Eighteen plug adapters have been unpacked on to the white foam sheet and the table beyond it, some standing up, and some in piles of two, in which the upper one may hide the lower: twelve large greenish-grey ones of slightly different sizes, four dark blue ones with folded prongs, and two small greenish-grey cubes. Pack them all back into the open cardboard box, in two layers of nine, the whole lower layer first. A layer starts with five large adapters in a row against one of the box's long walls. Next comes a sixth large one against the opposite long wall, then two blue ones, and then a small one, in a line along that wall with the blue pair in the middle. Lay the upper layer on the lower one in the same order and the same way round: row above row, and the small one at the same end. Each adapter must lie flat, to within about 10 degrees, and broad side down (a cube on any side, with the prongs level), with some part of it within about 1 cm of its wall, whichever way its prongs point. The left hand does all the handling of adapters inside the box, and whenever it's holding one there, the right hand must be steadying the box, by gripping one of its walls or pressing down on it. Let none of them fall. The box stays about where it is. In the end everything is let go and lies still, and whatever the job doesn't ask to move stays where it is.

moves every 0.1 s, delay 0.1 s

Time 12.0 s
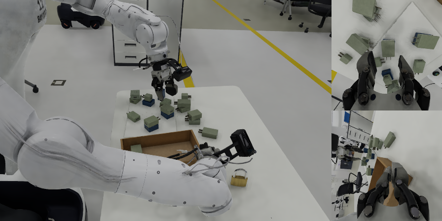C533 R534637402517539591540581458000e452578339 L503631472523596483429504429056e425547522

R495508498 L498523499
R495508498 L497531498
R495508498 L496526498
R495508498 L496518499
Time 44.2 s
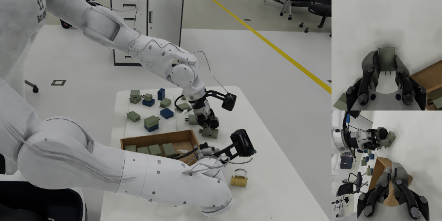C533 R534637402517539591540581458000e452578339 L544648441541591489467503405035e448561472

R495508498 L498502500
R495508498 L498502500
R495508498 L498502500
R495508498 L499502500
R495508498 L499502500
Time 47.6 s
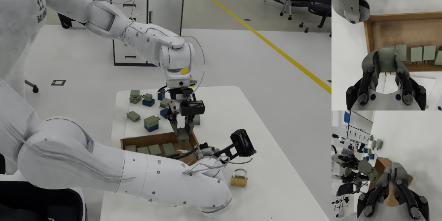C533 R534637402517539591540581458000e452578339 L516632417512591460402503479035e446559487

R495508498 L502524502
R495508498 L500534500
R495508498 L496532499
R495508498 L494525498
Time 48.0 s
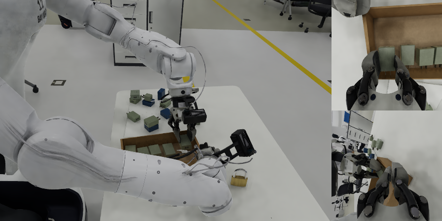C533 R534637402517539591540581458000e452578339 L517643418512591460402504479035e446561483

R495508498 L492515498
R494508498 L490509499
R494508498 L493504499e500498506
R495508498 L496502500e501496504
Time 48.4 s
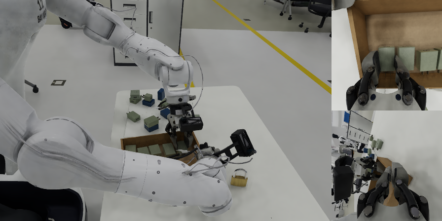C533 R534637402517539590539581457000e452578339 L515647417512591460402503479035e446562482

R495508498 L500500502501500499514
R495508498 L501499501500500499505
R495508498
R495508498
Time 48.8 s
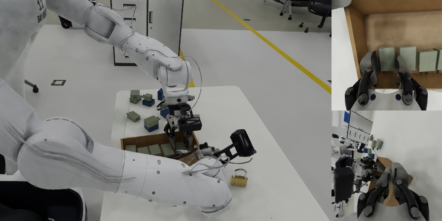C533 R534637402517539590540581457000e452578339 L515647417512591460402504479041e446562483

R495508498
R495508498
R495508498
R495508498
R495508498
R495508498
R495508498
R495508498
R495508498
R495508498
R495508498
R495508498 L500493500
R495508498 L500487500
R495508498 L502476499
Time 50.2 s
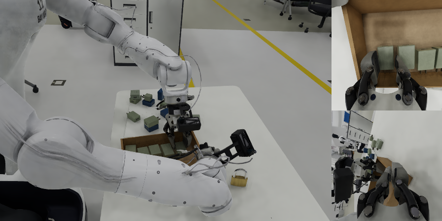C533 R534637402517539590540581458000e452578339 L514645417511591460402504480040e446561485

R495508498 L503469500
R495508498 L498471510
R495508498 L492476521499500499500
R495508498 L482486540498501500506
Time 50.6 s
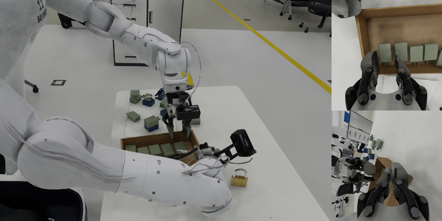C533 R534637402517539590540581458000e452578339 L512634420512591459402504481040e443559494

R495508498 L475492553497502500506
R495508498 L470498562498501500509
R495508498 L469499563498501499506
R495508498 L467499563497502500509
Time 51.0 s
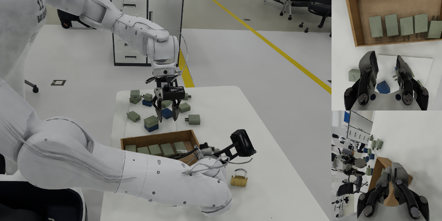C533 R534637402517539590540581458000e452578339 L500632441511588454401504485049e432555512

R495508498 L467499564498502500506e462477542
R495508498 L468499565498501500508e462474537
R495508498 L467499565498502500505
R495508498 L467499565498501500500
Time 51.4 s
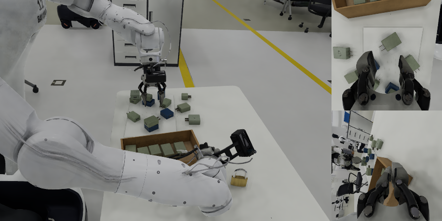C533 R534637402517539591540581458000e452578339 L487631464509586449401504490059e417547526

R495508498 L467499564498501501500
R495508498 L469499560499501501500
R495508498 L472499557499500500500
R495508498 L477499546
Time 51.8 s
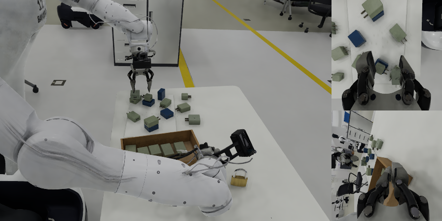C533 R534637402517539591540581458000e452578339 L475630484507584446400504493059e405540533

R495508498 L483499538
R495508498 L489499524
R495508498 L492500518
R495508498 L497500509e501493501
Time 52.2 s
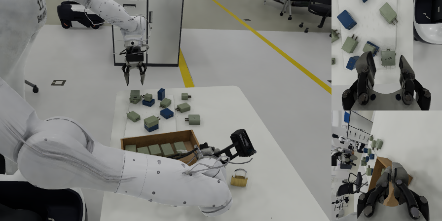C533 R534637402517539591540581458000e452578339 L469629497507584446400504493059e400534535

R495508498 L499501504e503495500
R495508498 L503498501
R495508498 L504498500
R495508498 L502499500
